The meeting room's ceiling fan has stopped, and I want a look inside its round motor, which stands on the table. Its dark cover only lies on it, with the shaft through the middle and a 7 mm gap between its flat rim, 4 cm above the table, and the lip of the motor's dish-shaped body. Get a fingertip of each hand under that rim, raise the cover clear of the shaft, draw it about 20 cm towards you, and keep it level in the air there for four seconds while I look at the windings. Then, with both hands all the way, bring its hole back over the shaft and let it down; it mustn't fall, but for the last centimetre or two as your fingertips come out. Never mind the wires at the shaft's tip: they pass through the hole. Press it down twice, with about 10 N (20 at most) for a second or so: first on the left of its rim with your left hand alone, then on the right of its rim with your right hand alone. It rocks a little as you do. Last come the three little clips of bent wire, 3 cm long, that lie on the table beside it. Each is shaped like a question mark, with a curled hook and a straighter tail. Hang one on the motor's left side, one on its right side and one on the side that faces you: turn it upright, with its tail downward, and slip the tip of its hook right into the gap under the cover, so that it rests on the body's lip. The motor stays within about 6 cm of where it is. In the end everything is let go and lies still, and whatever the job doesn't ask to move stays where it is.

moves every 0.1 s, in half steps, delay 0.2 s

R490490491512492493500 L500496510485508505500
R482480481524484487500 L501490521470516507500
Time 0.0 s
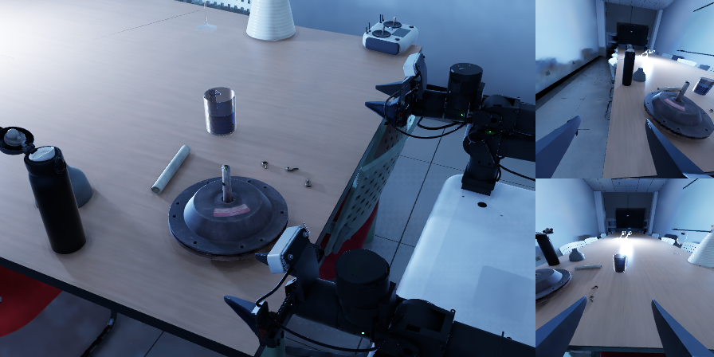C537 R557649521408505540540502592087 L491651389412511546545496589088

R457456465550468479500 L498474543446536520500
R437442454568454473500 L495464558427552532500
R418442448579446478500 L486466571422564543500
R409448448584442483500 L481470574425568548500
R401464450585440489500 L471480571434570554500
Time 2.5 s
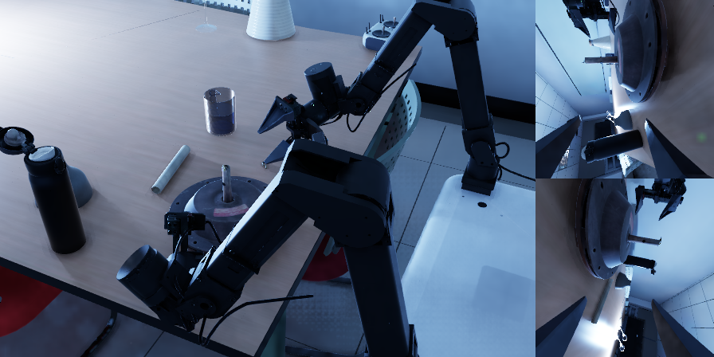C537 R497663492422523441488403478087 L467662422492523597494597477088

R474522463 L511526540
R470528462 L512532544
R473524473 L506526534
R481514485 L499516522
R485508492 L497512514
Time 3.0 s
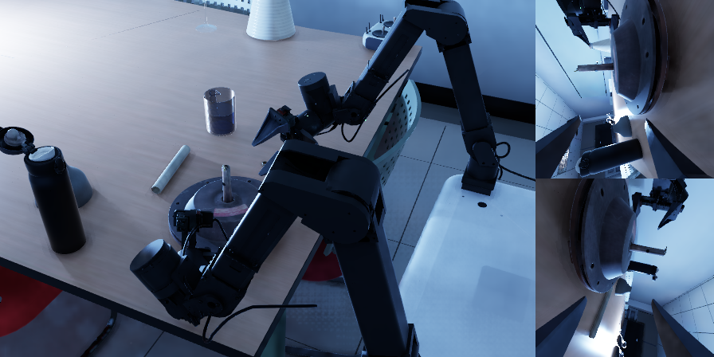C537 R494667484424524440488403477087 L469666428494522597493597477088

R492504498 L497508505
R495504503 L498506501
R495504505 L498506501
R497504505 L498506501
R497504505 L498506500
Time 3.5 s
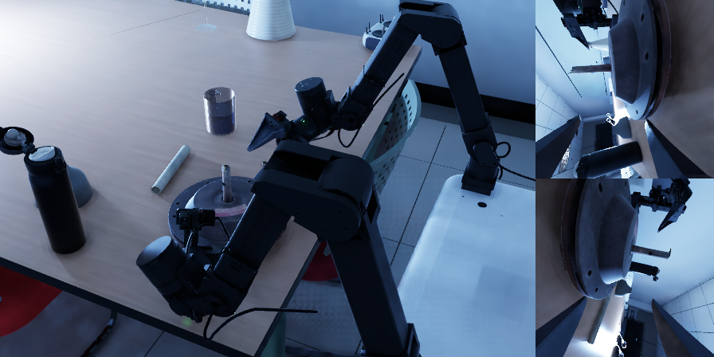C537 R492668483423523440488403477087 L469667431493522597493597477088

R497504503 L498504500
R497502503
hold
hold
hold
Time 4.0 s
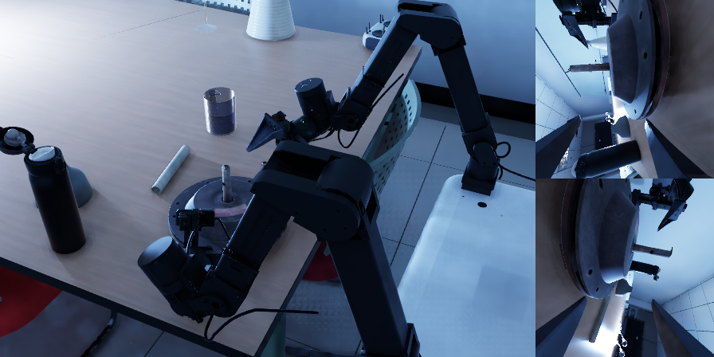C537 R491668483423523441488403477087 L469668431492523597494597477088

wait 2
R499500496 L503502505
R497502493 L508502510
R494502488 L509502512
R493500484 L507500514
R495498486 L503500513
R494500488 L504500511
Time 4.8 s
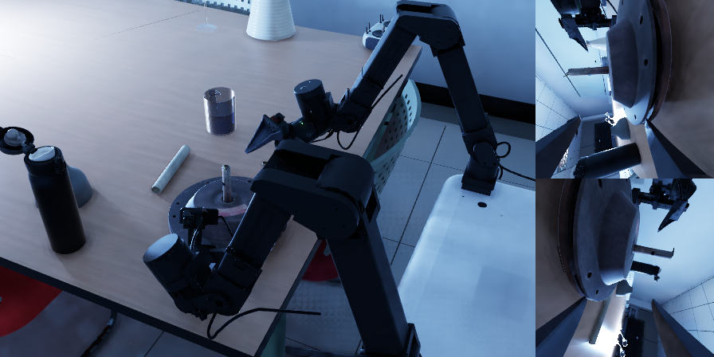C537 R491669482423524441488403477087 L471669433492523597494597476088

R496500493 L503500507
R497500495 L501500504
hold
hold
hold
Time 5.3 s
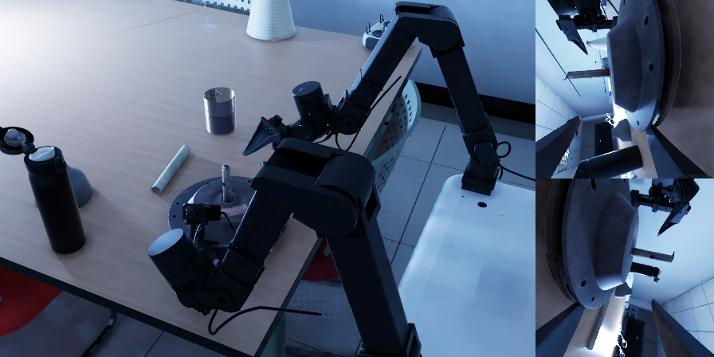C537 R490668480422523441488403477087 L471668435492523597494597477088

hold
R502498500500498500487 L500500500500500498486
R504496501498498500487 L500500498500500498486
R504494501498498501477 L501496496502500500477
R504490499499498504483 L501490496503502503483
R504486499499496506475 L499488498505502503475
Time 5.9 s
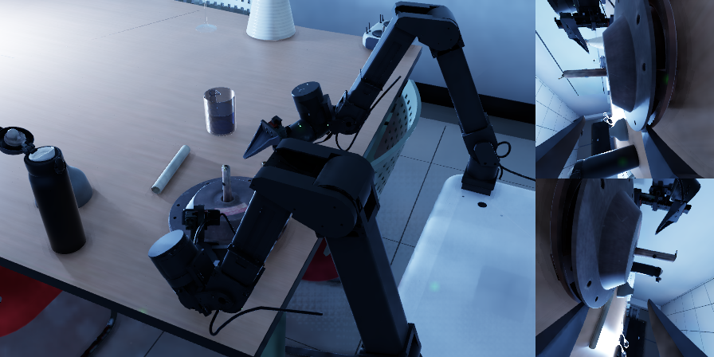C537 R490669480423525442486404478072 L471670434491524597496597475072

R504484501499496506482 L499486498505504503482
R504482501498496508474 L499484496505504503474
R504482501498496508482 L501486496505504503481
R504478499498496508475 L503484497505506503474
R502478499498496508482 L503482497505506503482
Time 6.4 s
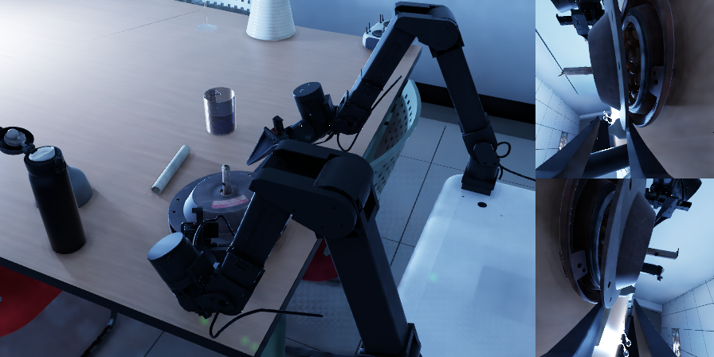C537 R491670481422525442485403479032 L470670433490524597497597476032

R502478499496494507481 L504482499508506502481
R502474499496494509489 L504480501510506502489
R503470495491494510500 L504474501514506501500
R503468495487496511500 L504472501516506502500
R501456494478496515500 L506458501526506496500
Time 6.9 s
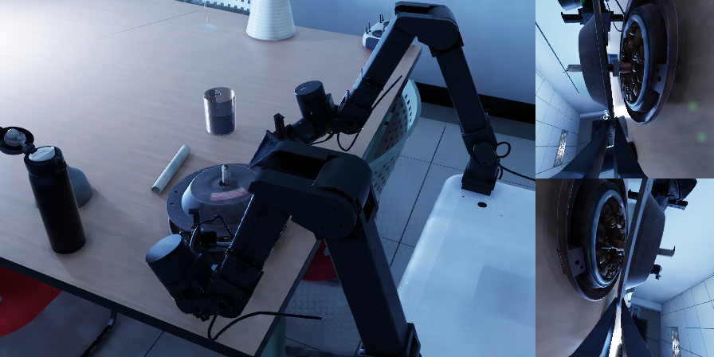C537 R491669482422522442486403481005 L470669432490522597499598478006

R501444496469496519497 L506446501534506494496
R503416497478496515497 L506416501525506498497
R503392497489496512498 L504394499512504503498
R512388493498498508498 L514396495505504505498
R523402489 L525412491
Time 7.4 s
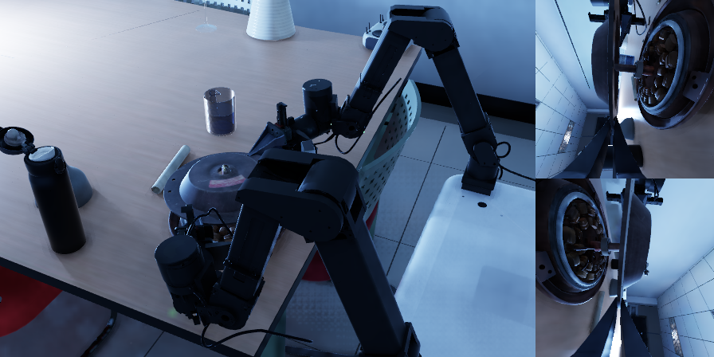C537 R491659482421508439493400496003 L469658432491506599505600494003

R551438477 L553446477
R574462466 L576468466
R590480457 L595486461
R599482453501498506498 L605488457501504504498
R604484452501498506498 L608490453501504506498
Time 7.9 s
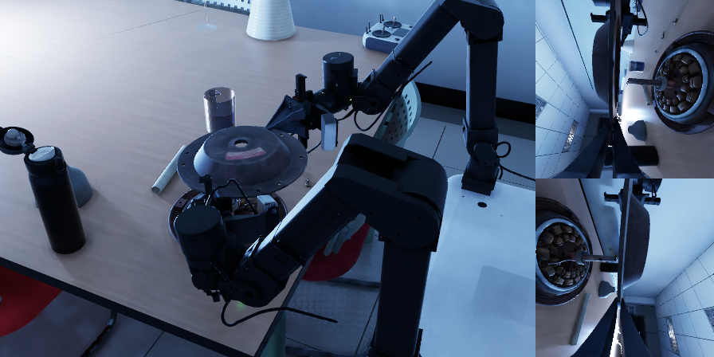C537 R501644477421507439494400497003 L480644428491505599505600495003

R604484452503500507498 L605490455503504507498
R601488454503500507498 L607494455503506505498
R601490454 L605496455501504504498
R576492464 L582496466
R553494475 L558500479
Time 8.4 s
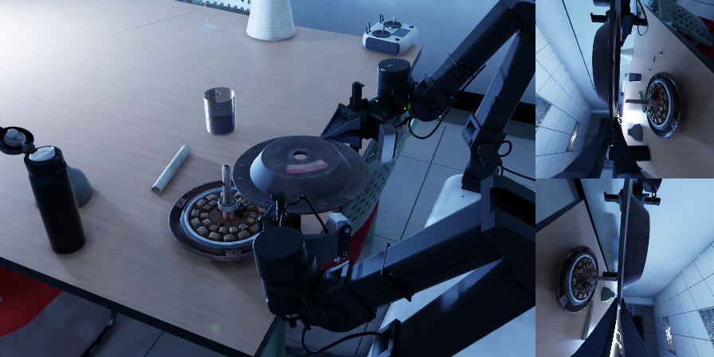C537 R527642466421506439495400496003 L506642416491504599504600496003

R525498489 L529500490
R509498496 L511500496
R500494498 L504496499
R500492500 L506494499501504504498
R500492500 L504494501501504506498
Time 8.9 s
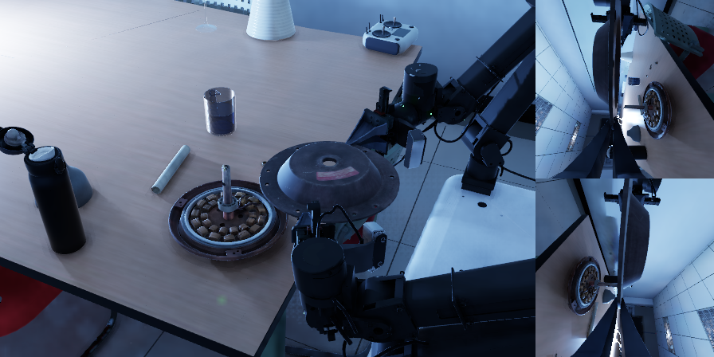C537 R536643462421506439495400497003 L515642412491504599504600496003

R500492500 L504494501501504506498
R500492500 L504494501501504506498
R500492500 L504494501501502506498
R500492500 L504494501
R500494500 L502496500
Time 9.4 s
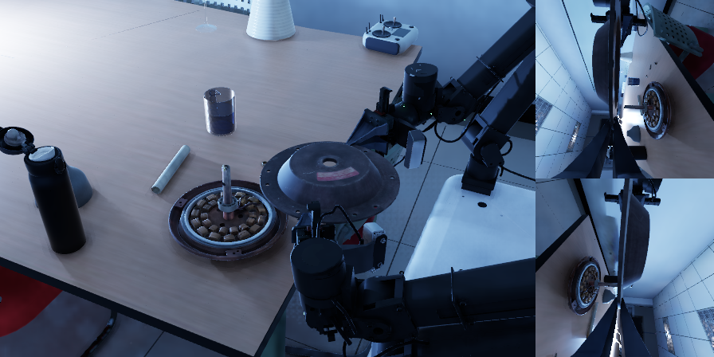C537 R536643462421506439495400496003 L515642412491504600504600496003

hold
hold
hold
hold
hold
hold
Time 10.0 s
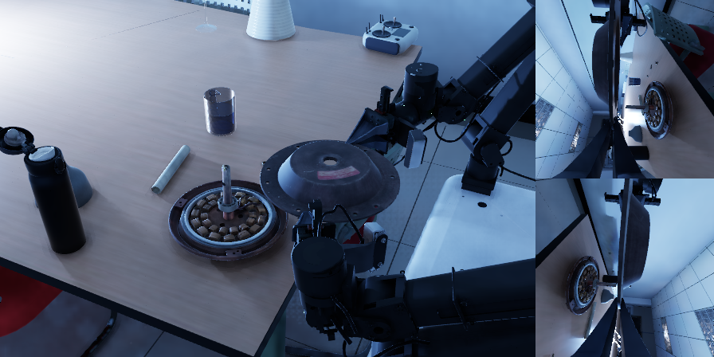C537 R536642462421505439497400496003 L515641412491504600502600496003

hold
hold
hold
hold
hold
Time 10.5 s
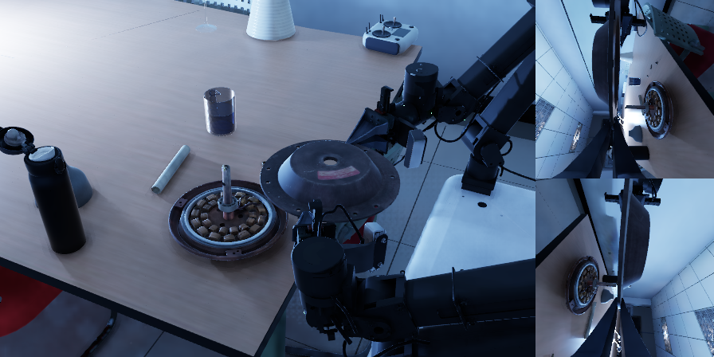C537 R536642462421505439497400496003 L515641412491504600502600496003

hold
hold
hold
hold
hold
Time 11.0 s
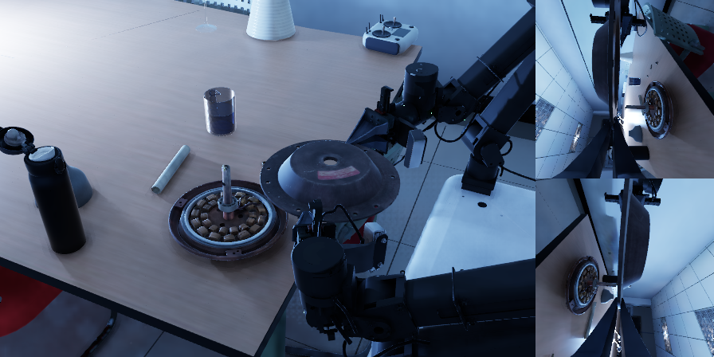C537 R536642462421505439497400496003 L515641412491504600502600496003

hold
hold
hold
hold
hold
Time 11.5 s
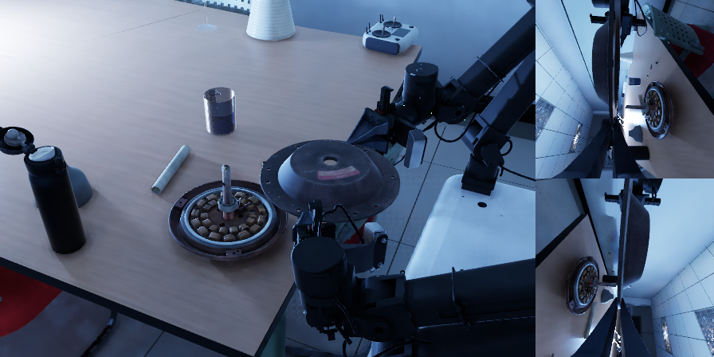C537 R536642462421505439497400496003 L515641412491504600502600496003

hold
hold
hold
hold
hold
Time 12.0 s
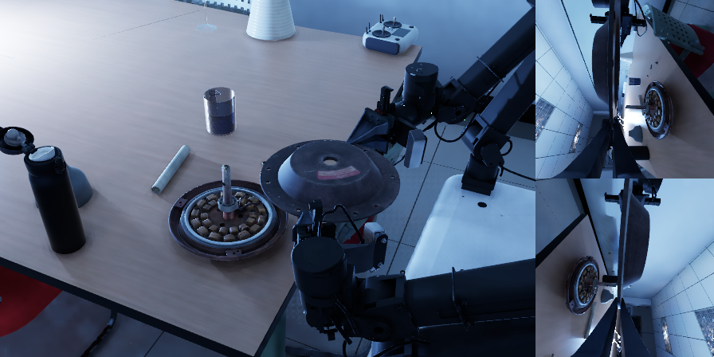C537 R536642462421505439497400496003 L515641412491504600502600496003

hold
hold
hold
hold
hold
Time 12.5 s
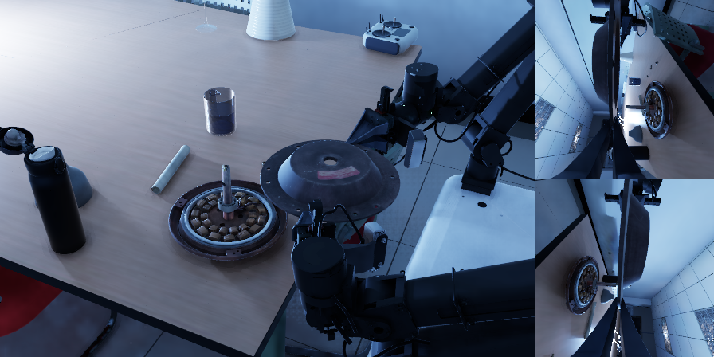C537 R536642462421505439497400496003 L515641412491504600502600496003

hold
hold
hold
hold
hold
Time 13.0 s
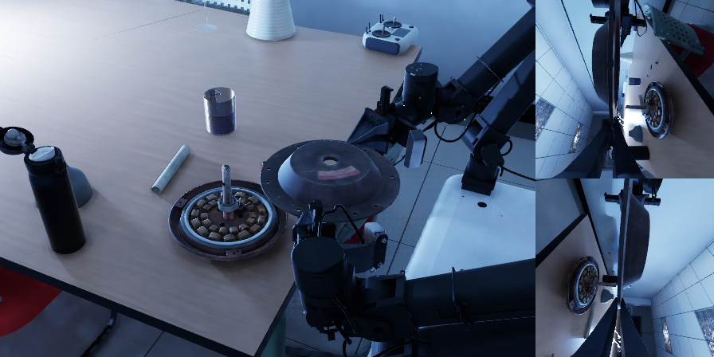C537 R536642462421505439497400496003 L515641412491504600502600496003

hold
hold
hold
hold
hold
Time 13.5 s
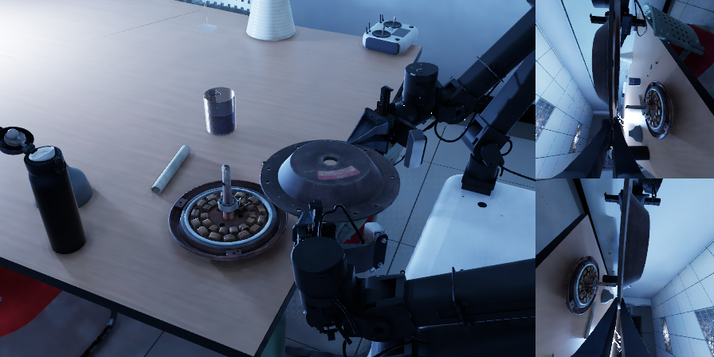C537 R536642462421505439497400496003 L515641412491504600502600496003

hold
hold
hold
R482500508 L484500508
R463500516 L465500517
R432498529 L431498531
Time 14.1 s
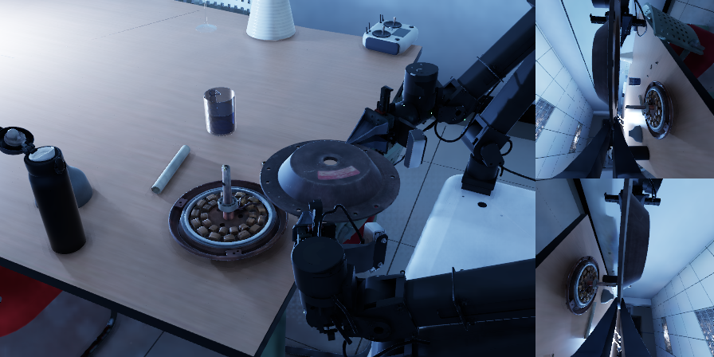C537 R536642462421505439496400496003 L515641412491504600502600496003

R408496540 L408496542
R397494546 L396494548
R394492547 L394494547
R394494547 L394496547
R396498548 L396500548
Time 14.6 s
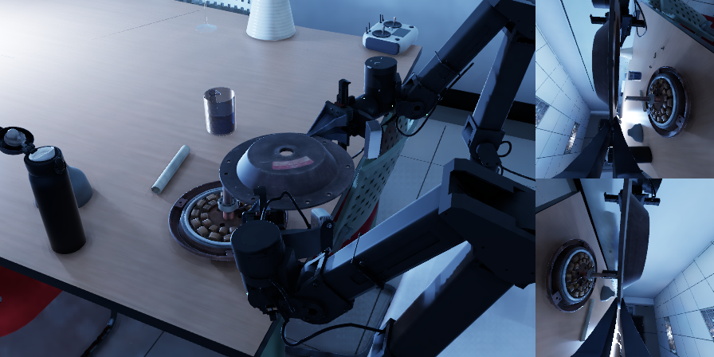C537 R516643471421506439495400497003 L495642421492505600504600495003

R408506542 L406508544
R418514536 L415516540
R449538523 L447538525
R474556512 L473556512
R491550504 L490552506
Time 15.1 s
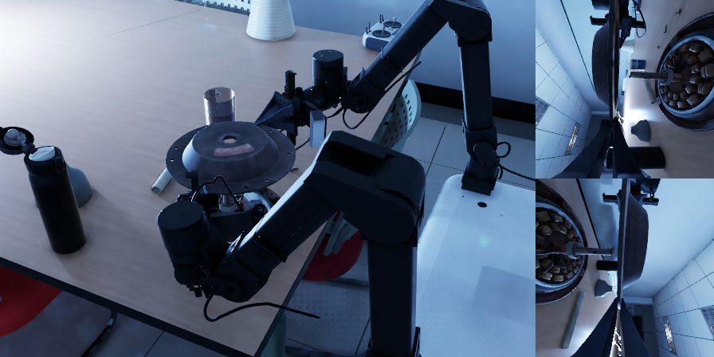C537 R493644481421505439496400497003 L472644431493504600502600496003

R498536500 L498536501
R502516500 L500516500
R504508499 L500508500
R502504499
R502504500 L500504500
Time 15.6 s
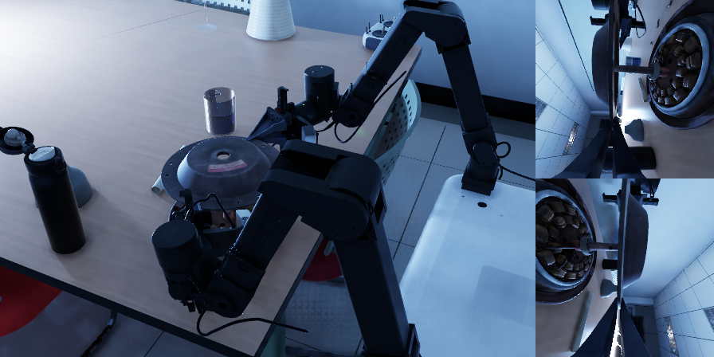C537 R490653482421505438496400497003 L470653432492504600502600496003

R502504500 L500504500
R502504499 L500504500
R502504499 L500504500
hold
hold
hold
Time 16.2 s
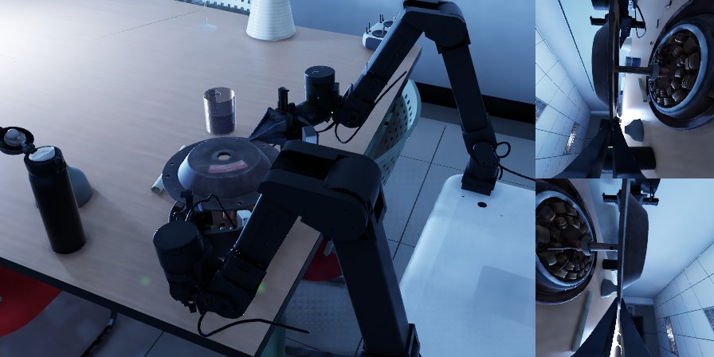C537 R491653482421505438496400497003 L470653432492504600503600496003

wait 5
R500516498 L498516500
R500532498 L498532500
R500542498 L498542500
R500542498 L498542500
R500538498509498498498 L498538500490500506498
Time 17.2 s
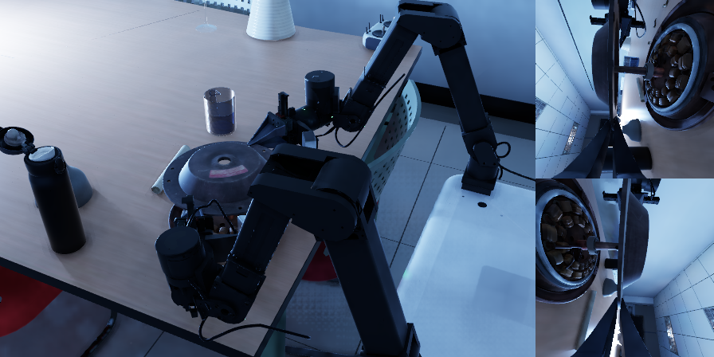C537 R491657482421505439496400497003 L470657432492505600503600496003

R500536498518498492498 L498536500481500510498
R501534496526498488514 L498532500474500512514
R501526496529496488505 L498524500472500516500
R503520495518496492514 L498518500481500510513
R503520495508496494511 L498514500491500504505
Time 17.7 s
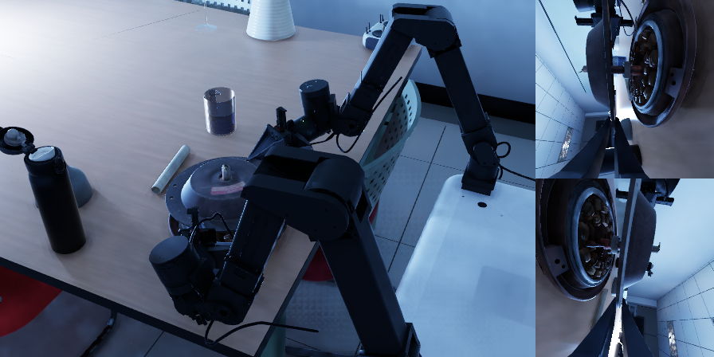C537 R490665482421516441491402485008 L470666432492516598499599484011

R503514495501496496524 L500508500498500501519
R502512492499496496517 L500506502500500500518
R500510492499498498526 L498504501500500500526
R500510492499498498518 L498502501500498500518
R499508494499496498526 L498500501500498500526
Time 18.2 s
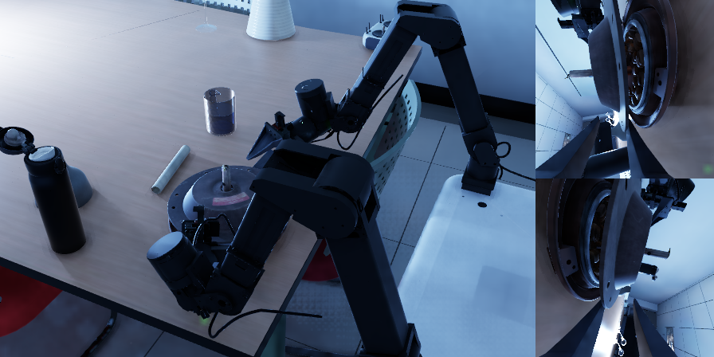C537 R490667481422522442489403478041 L471668433492522597495597477041

R501506494499496498517 L500498502500500500518
R501506494499496498525 L500500502500500498525
R501508494499496496517 L498500500499498498517
R501508494499498496509 L496500499500498498509
R503508497 L495502497
